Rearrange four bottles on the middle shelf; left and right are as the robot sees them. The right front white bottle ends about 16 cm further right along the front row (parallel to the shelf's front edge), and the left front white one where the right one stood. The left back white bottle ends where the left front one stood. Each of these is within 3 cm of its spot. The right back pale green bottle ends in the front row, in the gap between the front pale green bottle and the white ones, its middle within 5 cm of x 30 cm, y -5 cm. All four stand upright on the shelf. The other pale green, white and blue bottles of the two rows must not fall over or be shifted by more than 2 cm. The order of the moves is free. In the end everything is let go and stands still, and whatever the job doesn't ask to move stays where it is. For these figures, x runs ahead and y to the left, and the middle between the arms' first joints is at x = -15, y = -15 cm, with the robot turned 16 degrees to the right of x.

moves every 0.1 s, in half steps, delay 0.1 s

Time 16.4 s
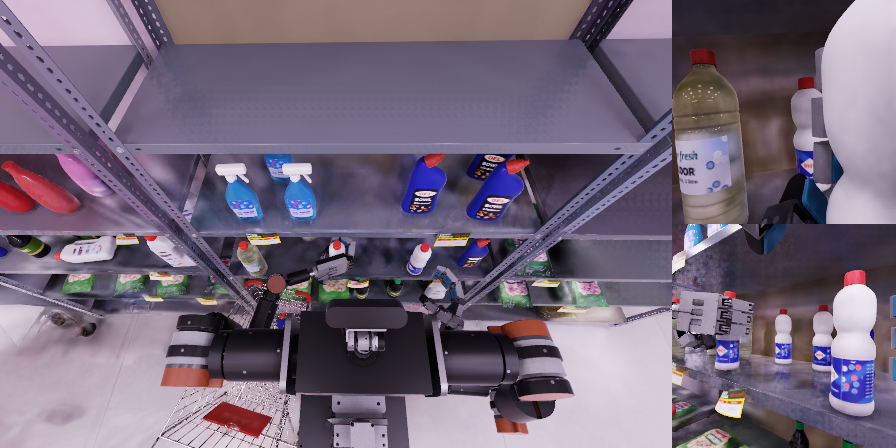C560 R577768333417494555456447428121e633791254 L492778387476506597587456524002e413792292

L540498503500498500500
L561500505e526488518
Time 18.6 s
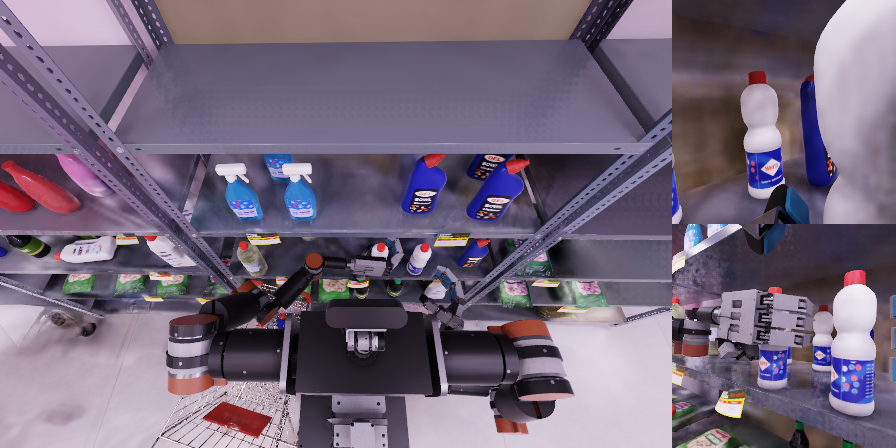C560 R577768333417494555456447428121e633791254 L540782386517505598589457487040e430774319

hold
hold
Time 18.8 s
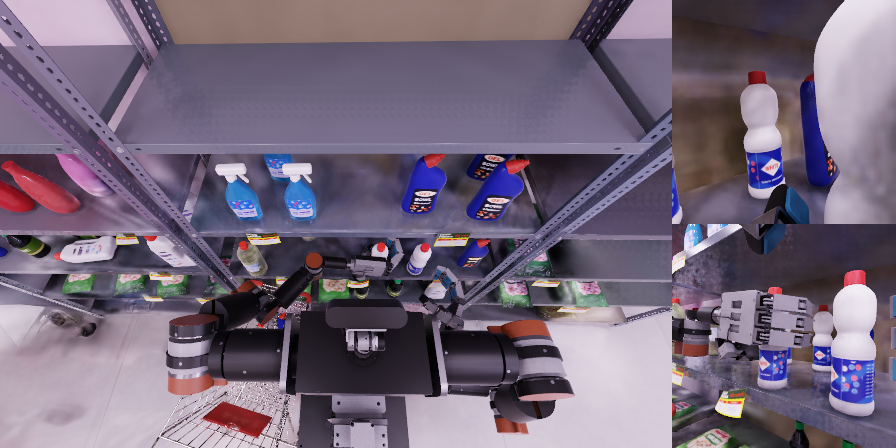C560 R577768333417494555456447428121e633791254 L540782386517505598589457487040e430774320

hold
hold
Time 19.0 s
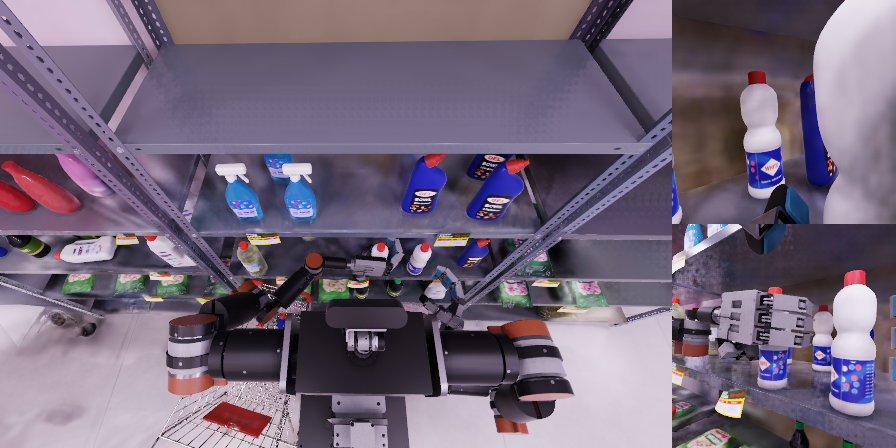C560 R577768333417494555456447428121e633791254 L540782386517505598589457487040e430773320

hold
hold
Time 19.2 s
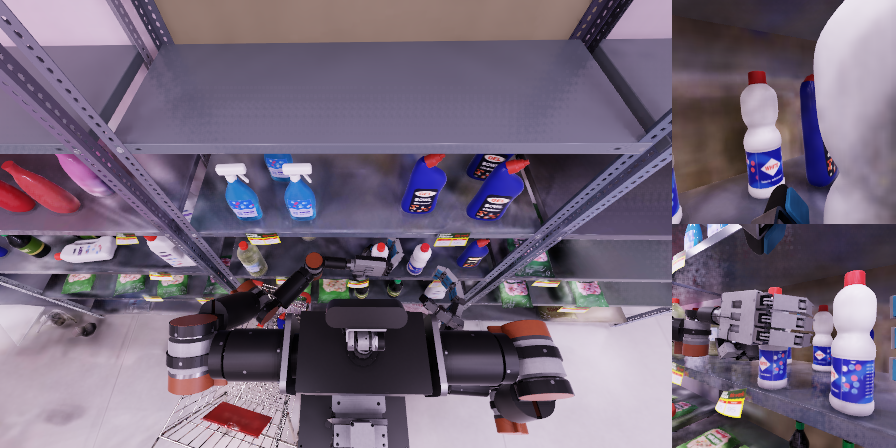C560 R577768333417494555456447428121e633791254 L540782386517505598589457487040e429773320

L496500491502502499521
L491498482502504499521
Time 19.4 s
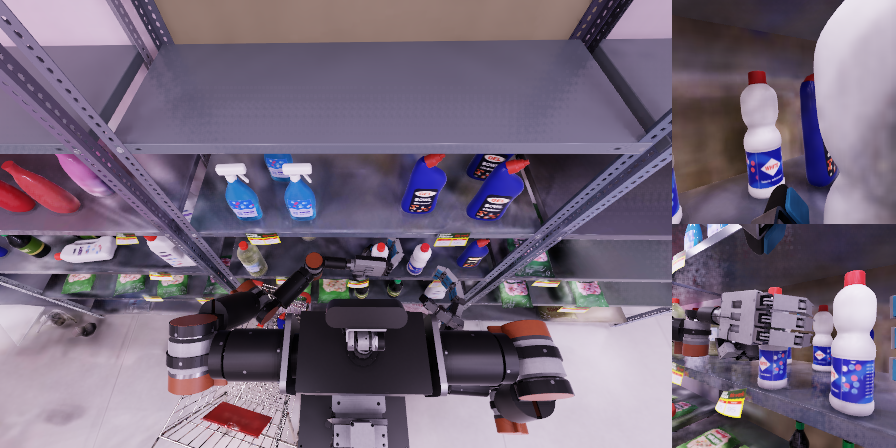C560 R577768333417494555456447428121e633791254 L540782386517505598589457486045e429774320

L483498470502508499536
L476498461504510499528
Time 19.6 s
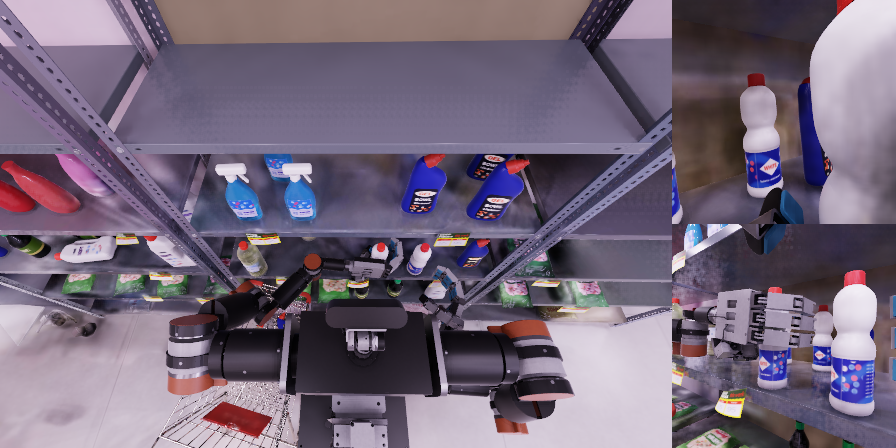C560 R577768333417494555456447428121e633791254 L538781383520504598588456484065e427775319

L462500449506514498535
L452500439505518496525e428528494
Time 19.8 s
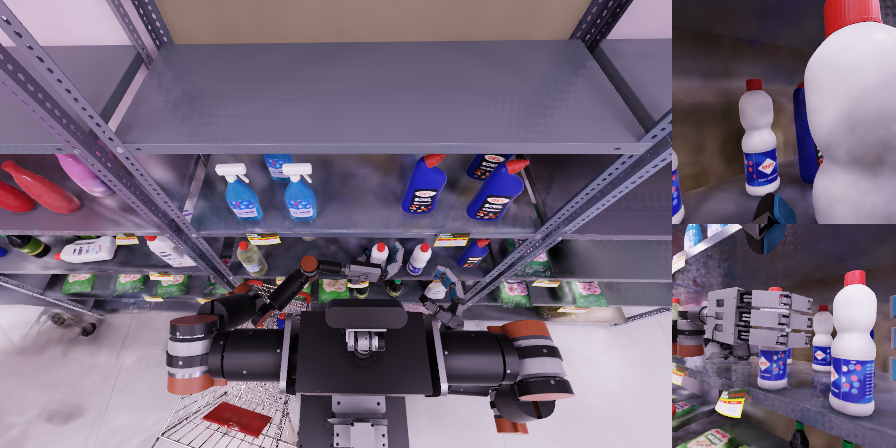C560 R577768333417494555456447428121e633791254 L535781378524502597587456479090e422778318

L438500437505516496517e419528488
L428500437506516495508
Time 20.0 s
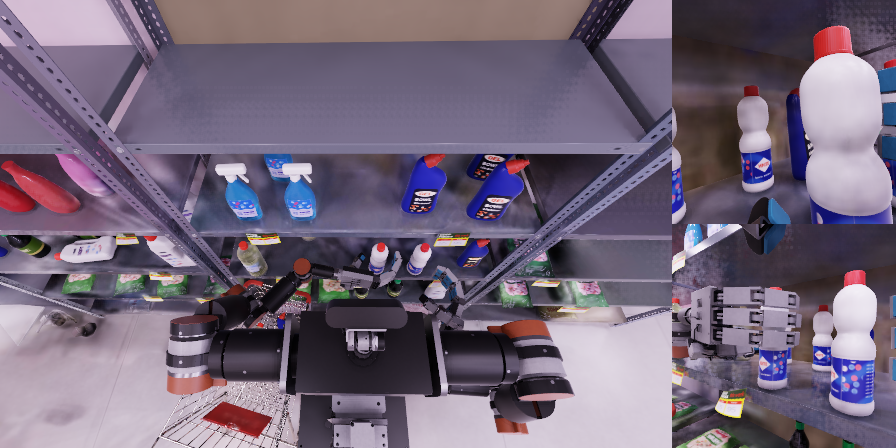C560 R577768333417494555456447428121e633791254 L530780372530500595585455473108e415781317

L431500457504510495495
L436502478502504496493
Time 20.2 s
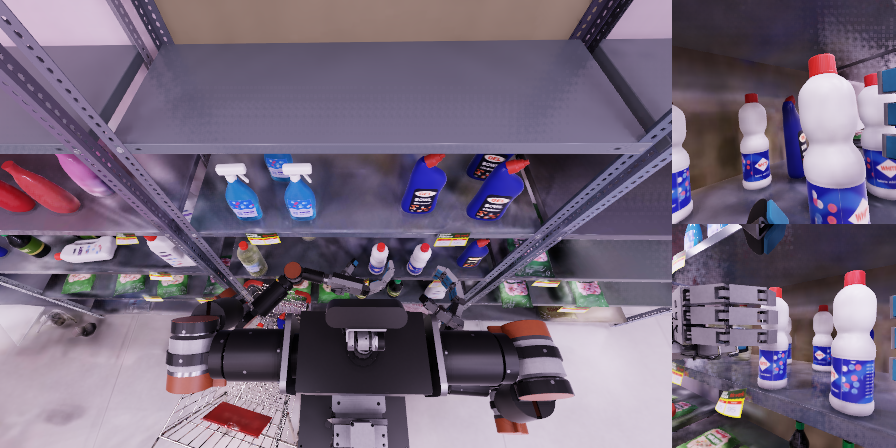C560 R577768333417494555456447428121e633791254 L522780365535497593582454467111e407784315

L441500501500498497482
L445500516500494497488
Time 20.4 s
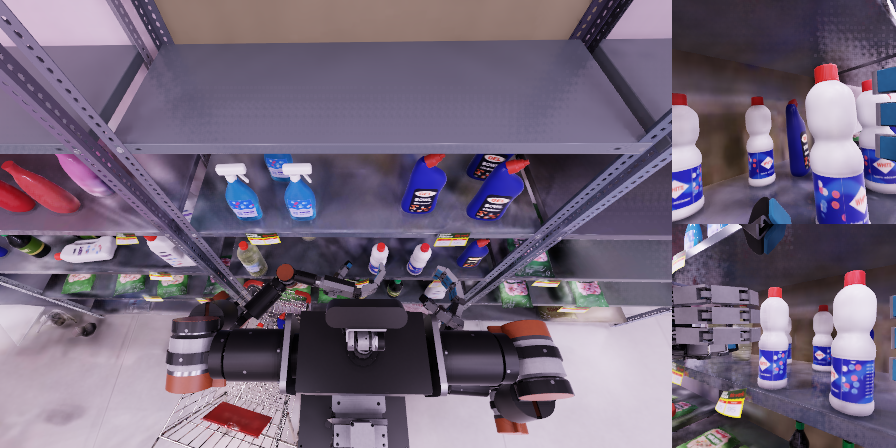C560 R577768333417494555456447428121e633791254 L515780364536496593581453466098e401785313

L449500538500488497487
L452502556496484498489
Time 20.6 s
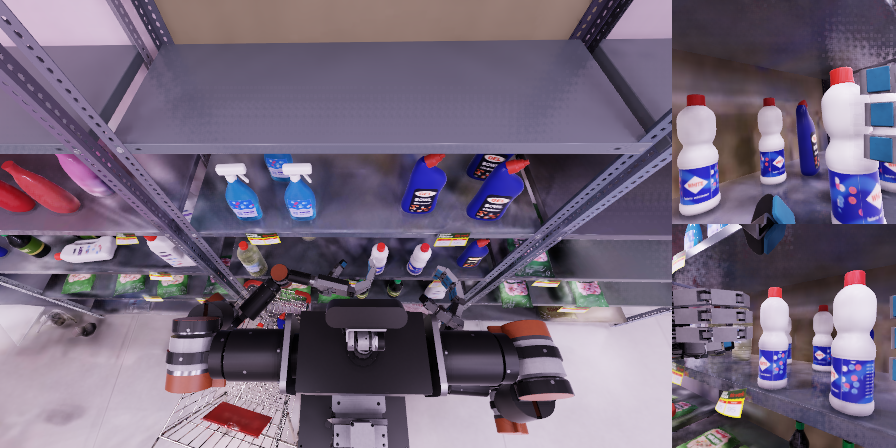C560 R577768333417494555456447428121e633791254 L510780367533495594582452469086e397786312

L462500580496478498500
L471502599497474500500
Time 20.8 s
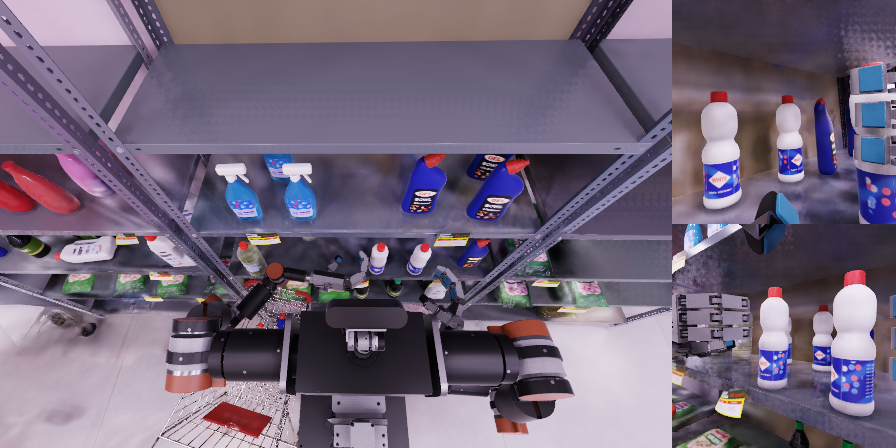C560 R577768333417494555456447428121e633791254 L505780374526497596584451476074e395786312

L482502606497472500516
L490502610497472500516e552492516
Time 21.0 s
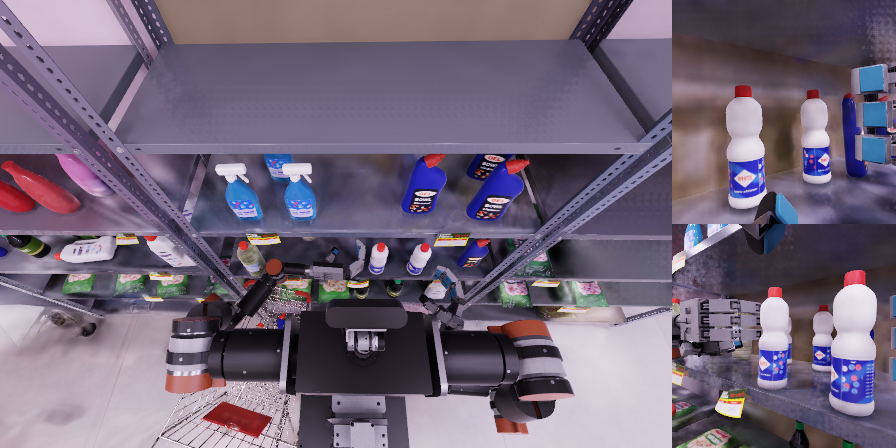C560 R577768333417494555456447428121e633791254 L502780385516498599586450485078e397785313

L497502607494472499521e559488519
L501500602494472499516
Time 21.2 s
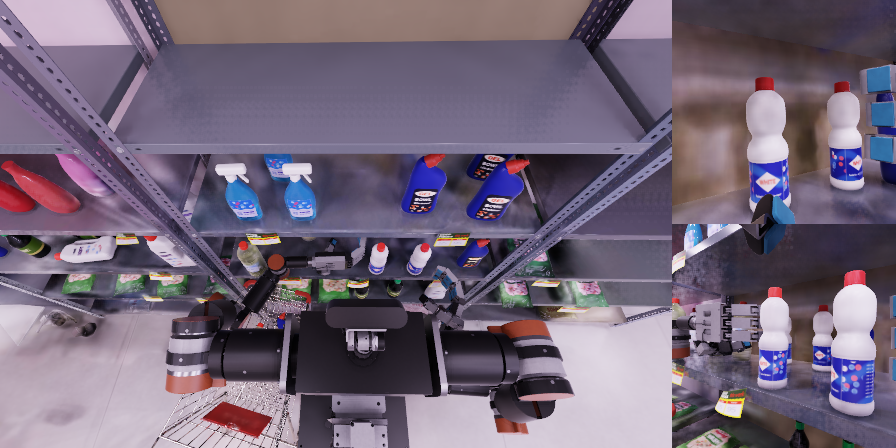C560 R577768333417494555456447428121e633791254 L501781397505499600587450495092e403784316

L501500582497478500514
L500500567498482501508
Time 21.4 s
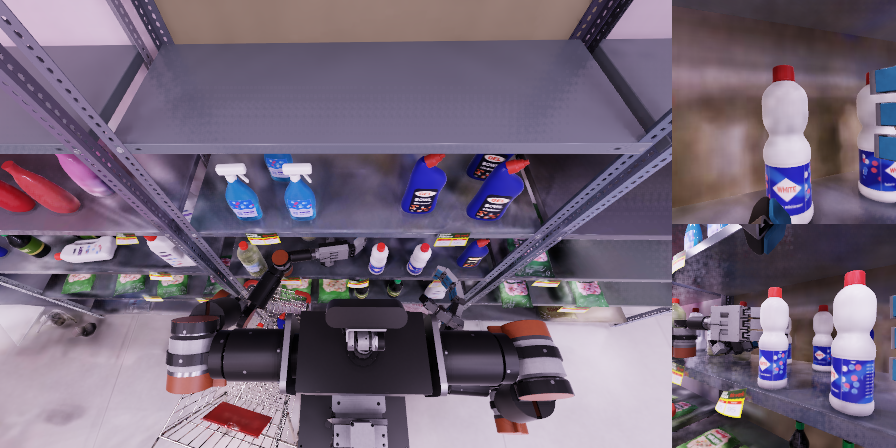C560 R577768333417494555456447428121e633791254 L501781407496501600587450504103e408782318

L501500544498486501505
L501498524499492498500
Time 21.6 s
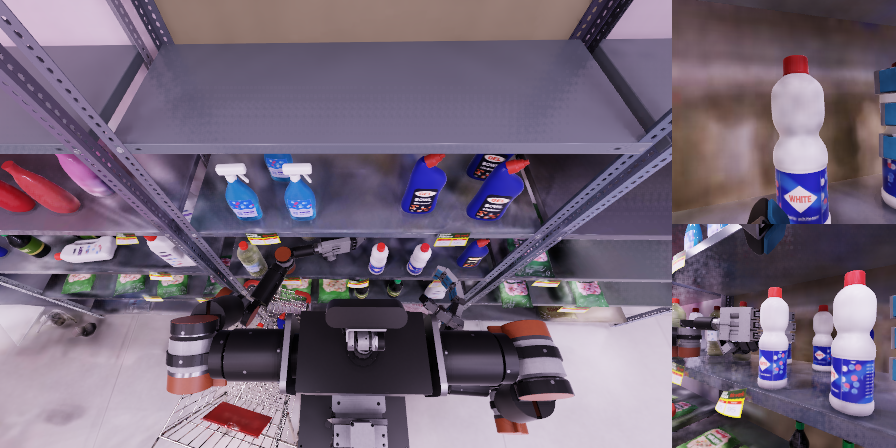C560 R577768333417494555456447428121e633791254 L501781414489501599587451510108e411781320

L500500510
hold
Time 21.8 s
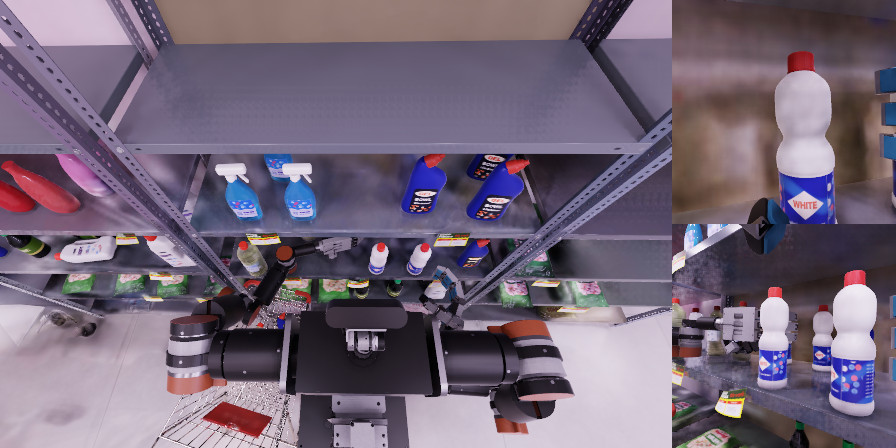C560 R577768333417494555456447428121e633791254 L501781416487502599586451512108e413780320

hold
hold
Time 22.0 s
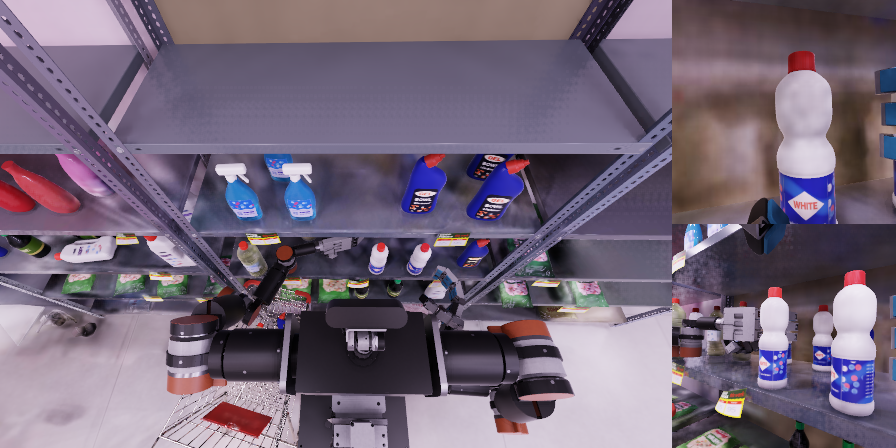C560 R577768333417494555456447428121e633791254 L501781416487502599586450512108e413780320

L499500508500496500500
L498500517500494500500
L495500536500486500505
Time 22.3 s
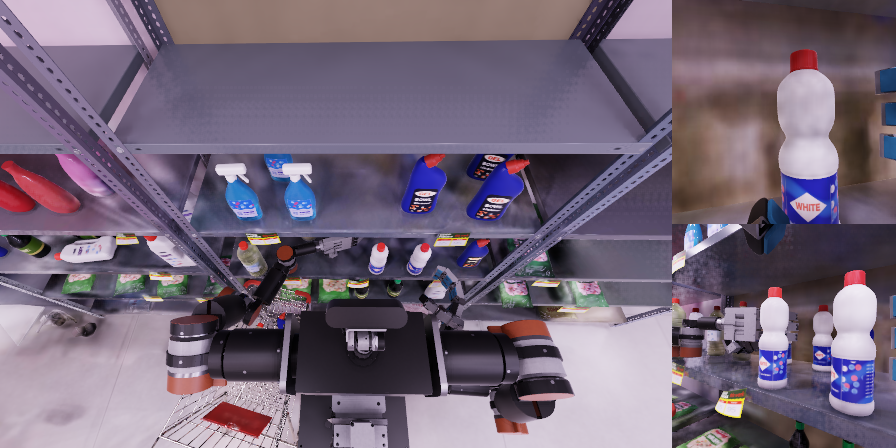C560 R577768333417494555456447428121e633791254 L501781417485502599586450514109e414780320

L491500554499480498505
L490502567497476500487
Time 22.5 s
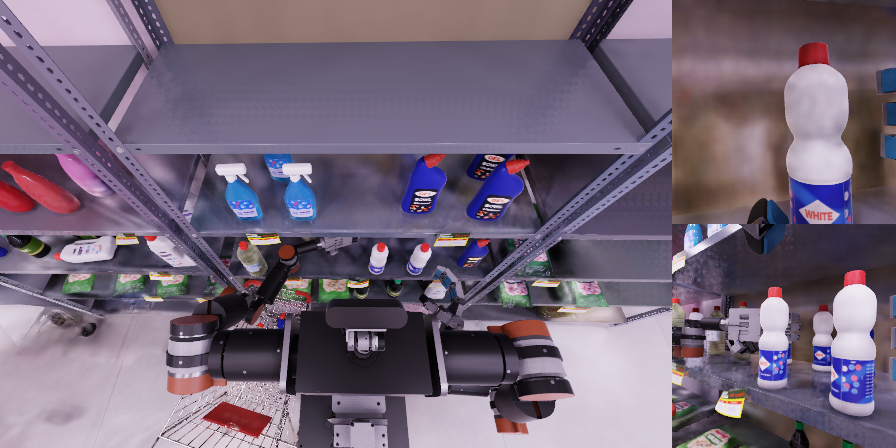C560 R577768333417494555456447428121e633791254 L500781422479502598585450519111e416778321

L488504578497470500485
L491500569497474500473
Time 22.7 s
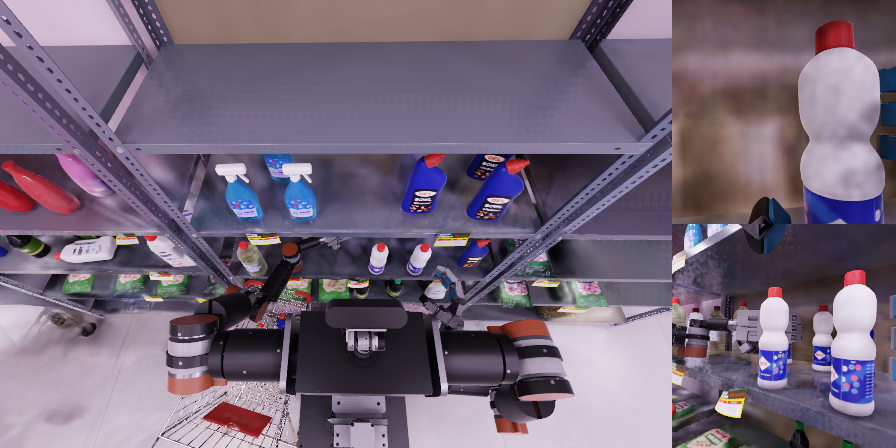C560 R577768333417494555456447428121e633791254 L498782430469502595582451528098e421776323

L495500554494478502479
L494500542495480504478
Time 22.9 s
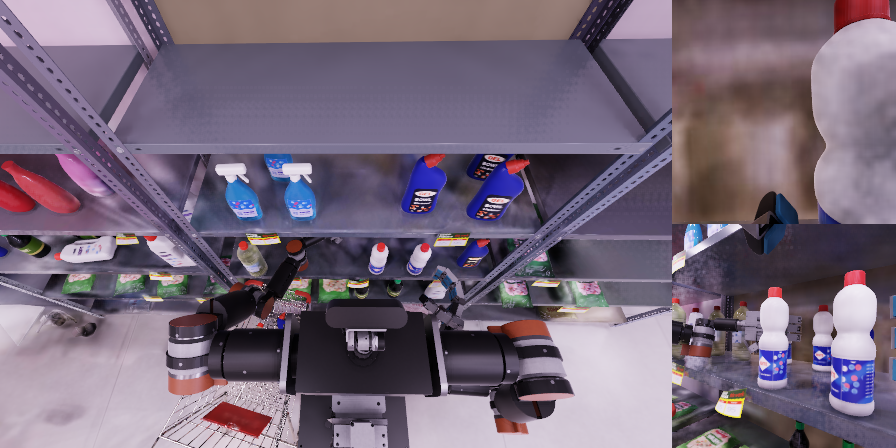C560 R577768333417494555456447428121e633791254 L497782437460504591579452537072e427772324

L495498534496484505482
L497500522495490504489e506474521
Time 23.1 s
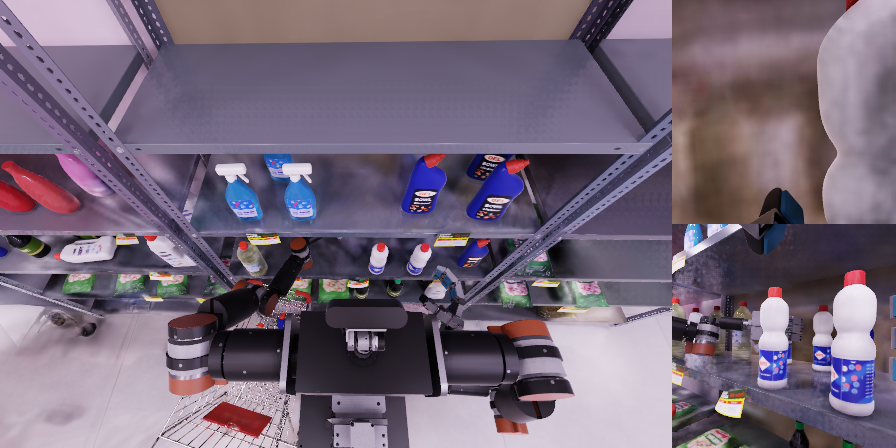C560 R577768333417494555456447428121e633791254 L496783441453504588577454543051e430768326

L501498514495494504500e497480520
L500498507498498504460
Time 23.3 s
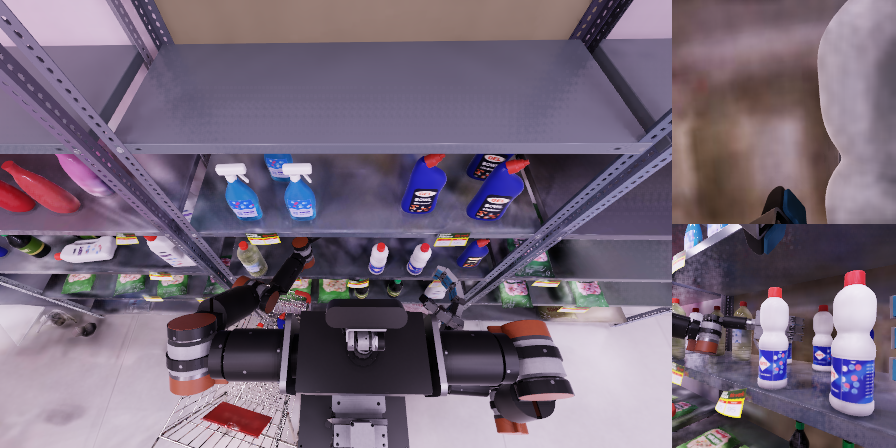C560 R577768333417494555456447428121e633791254 L496783443450506587576455547043e431766328

L501496502500500500460
hold
